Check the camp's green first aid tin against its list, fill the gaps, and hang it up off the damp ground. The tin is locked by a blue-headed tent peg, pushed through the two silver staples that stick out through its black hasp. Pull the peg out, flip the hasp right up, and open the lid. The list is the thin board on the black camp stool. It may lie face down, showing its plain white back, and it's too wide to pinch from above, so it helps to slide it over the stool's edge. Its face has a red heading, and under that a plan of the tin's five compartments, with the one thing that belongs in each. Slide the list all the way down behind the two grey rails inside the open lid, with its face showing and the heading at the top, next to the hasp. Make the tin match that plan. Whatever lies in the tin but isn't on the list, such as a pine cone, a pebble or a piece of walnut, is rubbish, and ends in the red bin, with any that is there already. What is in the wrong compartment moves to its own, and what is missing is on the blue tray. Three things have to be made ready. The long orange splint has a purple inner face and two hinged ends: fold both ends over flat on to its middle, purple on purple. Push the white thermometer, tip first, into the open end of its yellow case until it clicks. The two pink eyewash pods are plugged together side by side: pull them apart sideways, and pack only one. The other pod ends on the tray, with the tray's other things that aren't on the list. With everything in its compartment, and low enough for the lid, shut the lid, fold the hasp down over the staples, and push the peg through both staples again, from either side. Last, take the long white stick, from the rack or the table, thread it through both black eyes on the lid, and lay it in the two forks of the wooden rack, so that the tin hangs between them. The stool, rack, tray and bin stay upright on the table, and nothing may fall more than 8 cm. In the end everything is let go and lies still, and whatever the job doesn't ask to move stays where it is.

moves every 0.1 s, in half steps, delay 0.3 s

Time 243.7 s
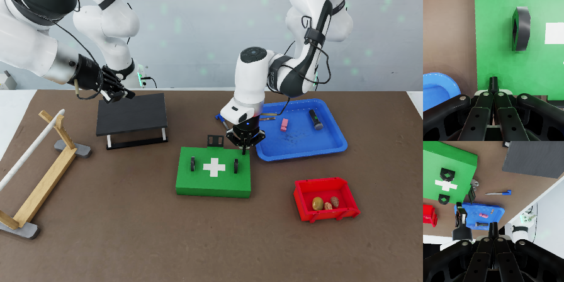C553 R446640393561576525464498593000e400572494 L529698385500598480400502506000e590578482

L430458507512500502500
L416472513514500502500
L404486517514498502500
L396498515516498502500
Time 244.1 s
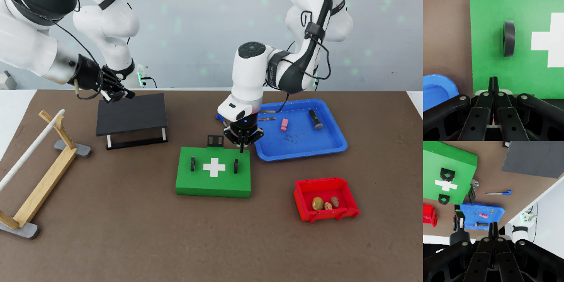C553 R446640393561576525464498593000e400572494 L525692383500598482400501506000e590578482

L400508517516496502500
L406514521516494502500
L428522533512494504500
L445526545510492504500
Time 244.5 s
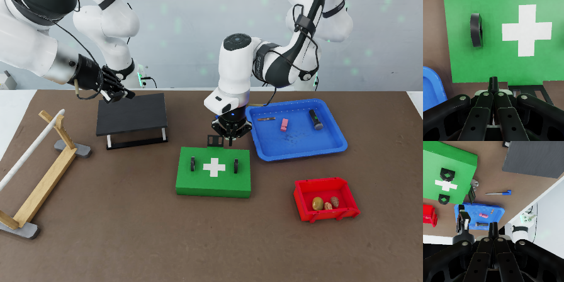C553 R446640393561576525464498593000e400572494 L516689387500599485400501508000e588579482

L463536552506492504500
L475546554502494504500
L481550546498494504500
L489550540496494504500
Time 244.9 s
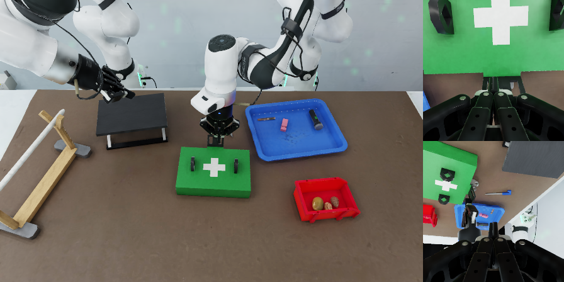C553 R446640393561576525464498593000e400572494 L507692392500599489400501508000e585581479

L494534528494494502500
L494520518494496502500
L494506508496496500500
L494496504
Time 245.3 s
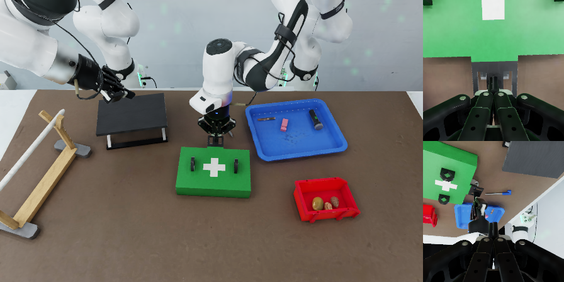C553 R446640393561576525464498593000e400572494 L506699399499599488400500508000e584581480

L494492500
L494492498498494502500
L494492500498494502500
L494492500
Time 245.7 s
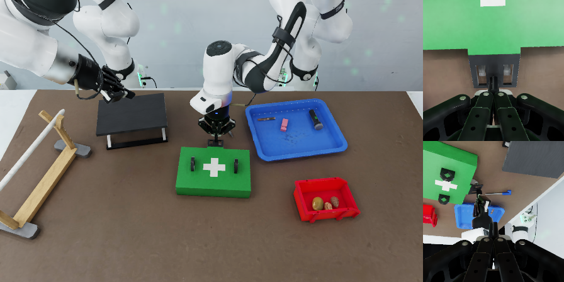C553 R446640393561576525464498593000e400572494 L506702401499599487400500508000e583581480

L494494500
L496496500
hold
hold
hold
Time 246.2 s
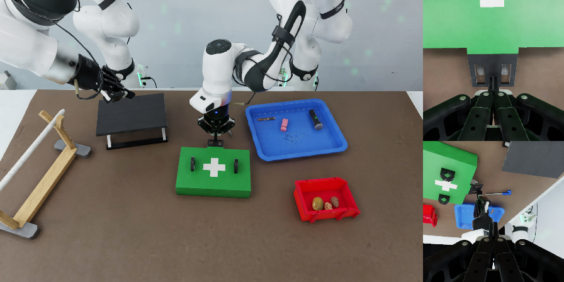C553 R446640393561576525464498593000e400572494 L505701401499599487400500506000e583580481

hold
hold
hold
hold
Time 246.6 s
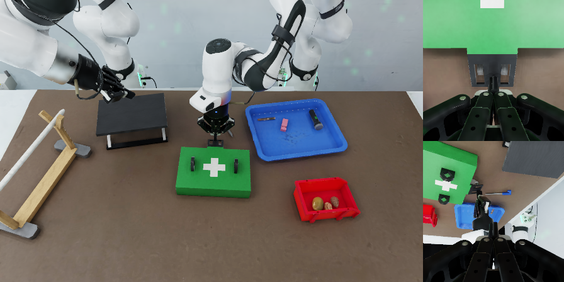C553 R446640393561576525464498593000e400572494 L505701401499599486400500505000e583580481

L498502496
L498504492
L498506486
L498510478
L496510474
L494510470
L490510474
L488510470
L486510468
L486510468
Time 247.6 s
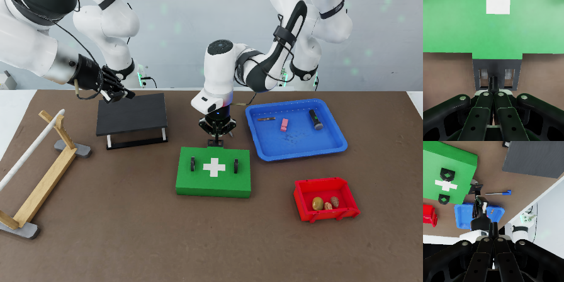C553 R446640393561576525464498593000e400572494 L506701399499599486400499504000e583580481

L486510470
L486510470
L488510474
L490510476
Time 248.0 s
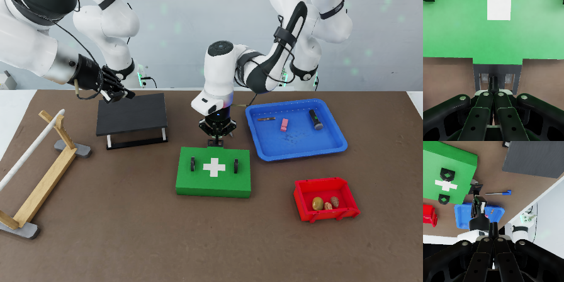C553 R446640393561576525464498593000e400572494 L506701398499599485400499503000e583581480

L490510478502506498500
L490510478502506498500
L490510478502506498500
L492510480
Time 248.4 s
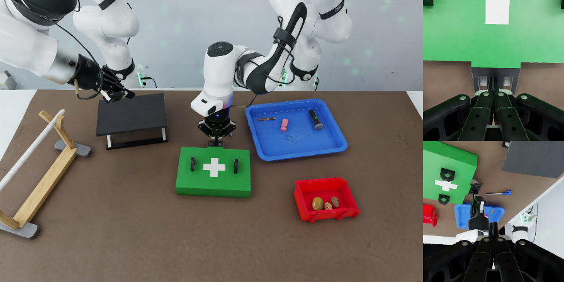C553 R446640393561576525464498593000e400572494 L506701397498599485400499503000e583581479

L496508486
L498504492
L498498496
L500492498
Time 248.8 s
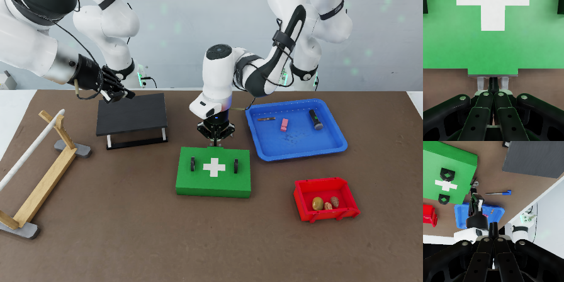C553 R446640393561576525464498593000e400572494 L505702395498599486400499505000e582582478

L502492498
L502492498
L502492498
L502492498
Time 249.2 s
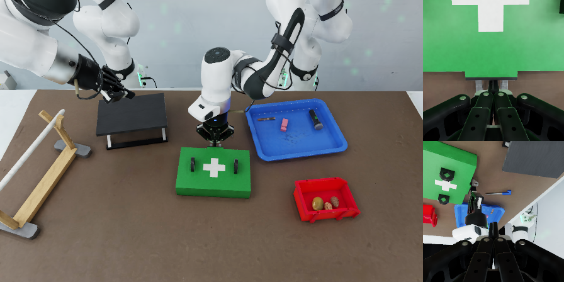C553 R446640393561576525464498593000e400572494 L504703395499599487400500506000e581583476

L502492498
L502494500
L502494500
L502496502
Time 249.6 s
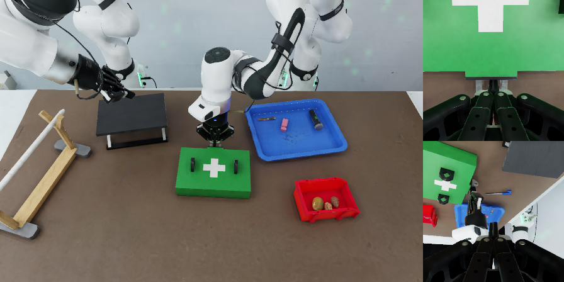C553 R446640393561576525464498593000e400572494 L504703394499599487400500506000e581583476

L502496502
L502496502
L502498502
L502498504
L502500504
L502502504
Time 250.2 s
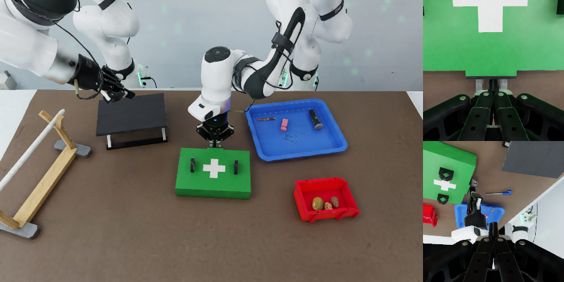C553 R446640393561576525464498593000e400572494 L504702394499599486400500506000e581583476

L502502504
L502504504
R508512498500502502500 L502498508
R516522494500506502500 L502492514
R536552484500512506540 L504472522
R554576475498520508540 L504454532
R578604467500526510540 L511446554510490506500
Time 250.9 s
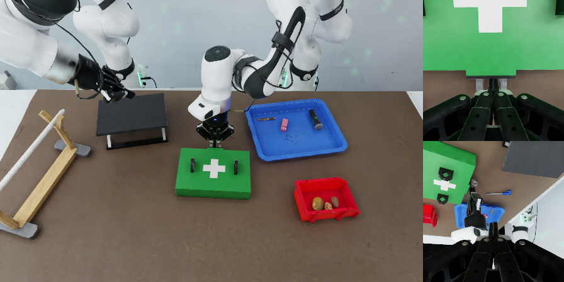C553 R447640393561576525464498593000e401572494 L504702394499599486400500506000e582583477

R595622461500530512540 L519448578520482510500
R603632457500532512540 L535478616540464521500
R607638453500534510529 L548508645554450527500
R607638449500534508516 L556534655560444529500
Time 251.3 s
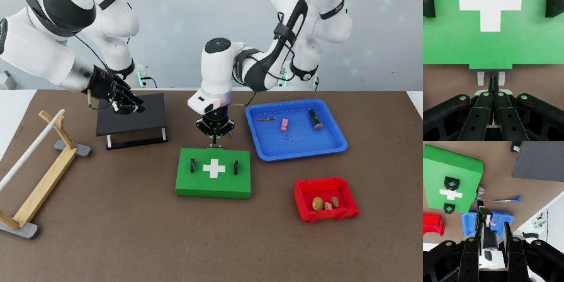C553 R453650390559579519472498596034e402572493 L504695396498599486400499504000e584581480

R607640447500536506500 L560546655562442527500
R599628449500532506500 L548540627550452519534
R593618453502530504500 L535530600540464513534
R575590461502524502500 L515514564524478508532
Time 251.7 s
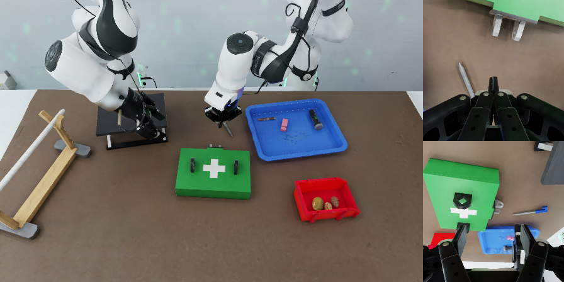C553 R467669385555583507488499599069e405573489 L509694413486598510403488479000e589576487

R558568467502518500500 L501504542514488506519
R538540474502512498500 L496500526508494504505
R528518478502508498500 L494498522506494504500
R522506480500506498500 L494498520506496504500
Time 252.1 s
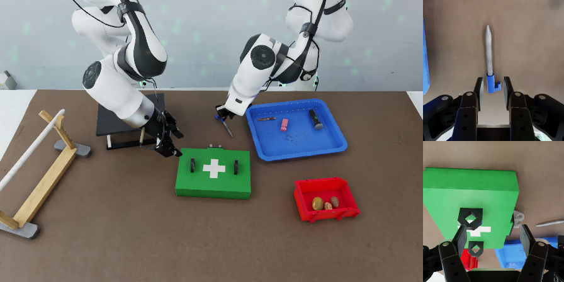C553 R478685381552585500501500600069e408576481 L516699425477594524409488461031e592575491

R522502480 L494500520506496504500
R522504482 L496500518504496504500
R522504484 L498500512
R522506486 L498500508
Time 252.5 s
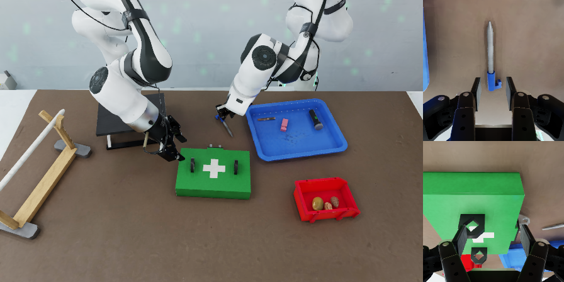C553 R480688380552586499504500600069e408577478 L515699426476594525410488459034e593575492

R516508488
R508508490
R500506494
R496502496 L498502498
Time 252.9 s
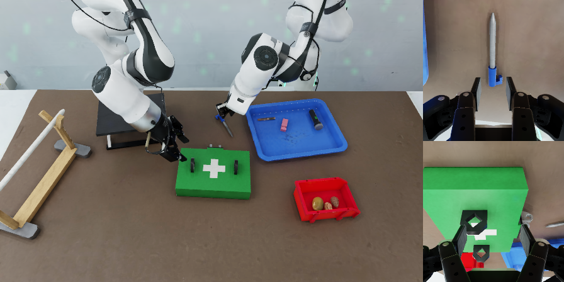C553 R482688378552585497505500600069e409577477 L515699429475593526410488457034e593574492

R496498500 L498502498
R498496502 L498502498
R500496504 L498502498
R500496506 L498502498
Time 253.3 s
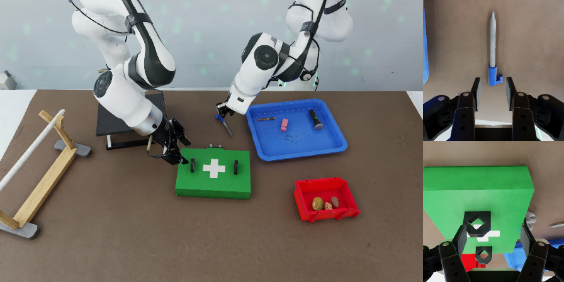C553 R483690377553585498506499600069e409578475 L515699429475593526410488458034e593574493

R498496506
R496496504
R496496504
R496496504
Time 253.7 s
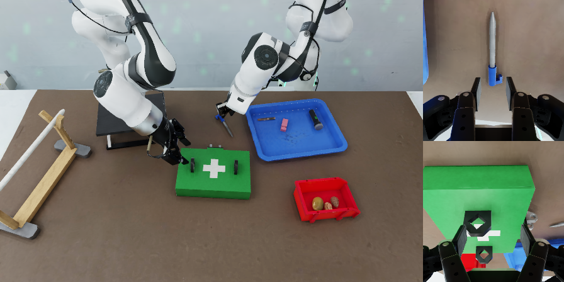C553 R483689377553585498506499600069e409578475 L515699429475593526410487458034e593574493

R496496504
R498496504
R498496504
R498498504
R498498506
R498500506
R496502506
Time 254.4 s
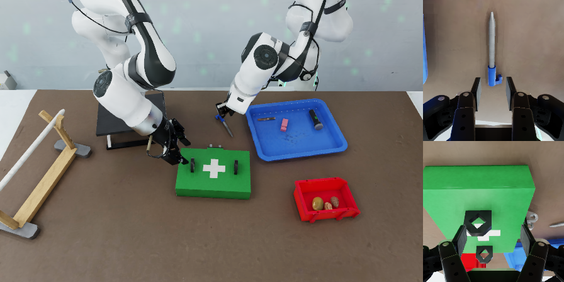C553 R483689377553585497506500600069e409578475 L515699429474593526410487458034e593574493

R496502506
R498502506
R498502504
hold
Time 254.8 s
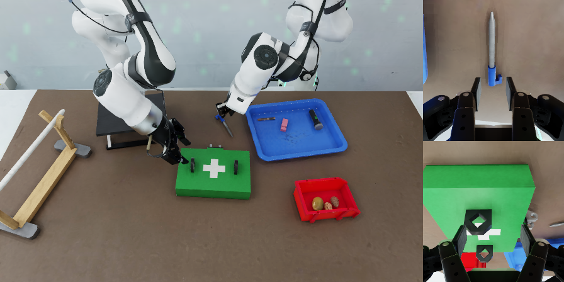C553 R483689377553585497506500600069e409578475 L515699429474593526410487458034e593574493

hold
hold
hold
hold
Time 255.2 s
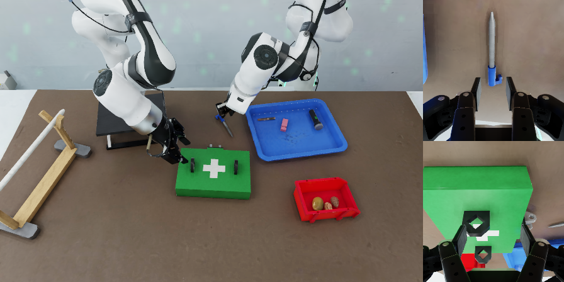C553 R483689378552585498505500600069e409578476 L515699429474593526410487458034e593574493

R500510498 L496510504496500492500
R500520498 L492518508490500486500
R500538498 L488532516480500474500
R502552496 L486542522474498464500
R502548492 L486534520478498470500
R506546486 L488534514484498478500
R508540482 L496536504488498484500
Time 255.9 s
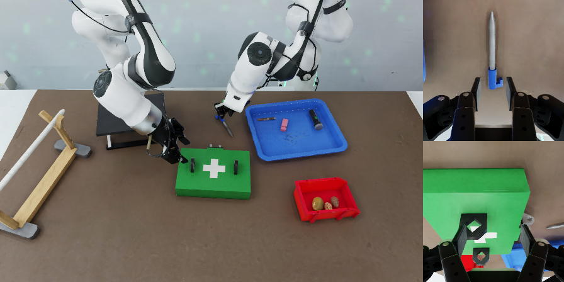C553 R482691379553585498505499600069e409578476 L514701430481596521409491459034e592574493

R510534482 L504536496490498486500
R510534482 L504536494492498488500
R512534482 L502532494494498492500
R512532482 L500524494496498494500
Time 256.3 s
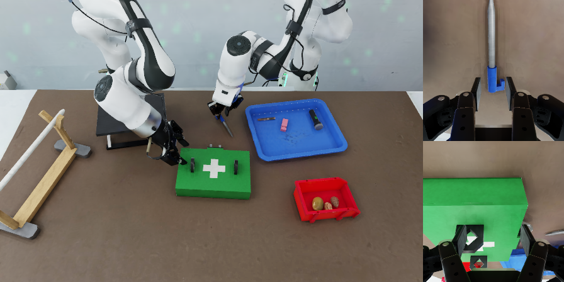C553 R481695380552585499505499600069e409578474 L512706433491599513409497459034e590575493

R512534482 L502520494496498494500
R512536484 L502516496496498494500
R512534484 L502512494496498496500
R512532484 L502508496496498496500
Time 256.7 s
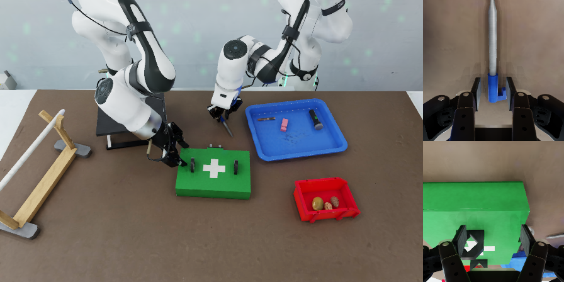C553 R481697380553585499505499600069e409579473 L512710433493599512409498459034e588576490

R512530484 L502506496496498496500
R512526484 L502504496496498496500
R512524484 L502502496496498496500
R512524484 L502502496496498494500
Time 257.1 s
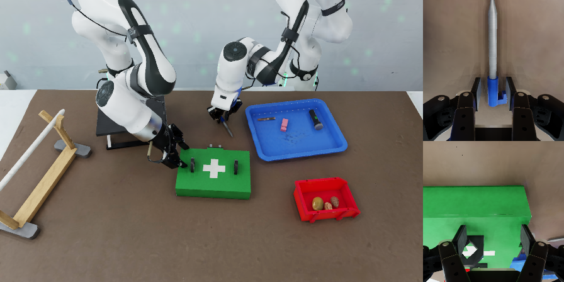C553 R481699380553585499505499600069e410579472 L512711433493599512409498459034e588576489

R512524484 L502502498
R512524486
R510524488
R508524490 L500502496
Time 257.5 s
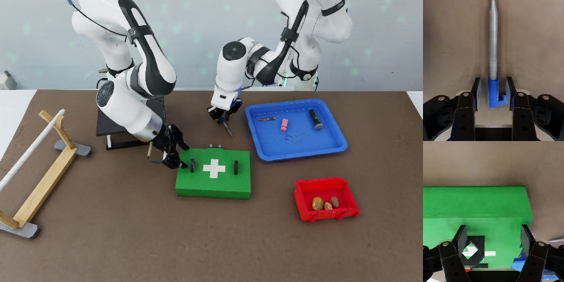C553 R481699379552585498505499600069e410579472 L512712433494599511409499458034e588576489

R508522490 L502500496
R508522490 L500500496
R508522490 L500500496
R508522490
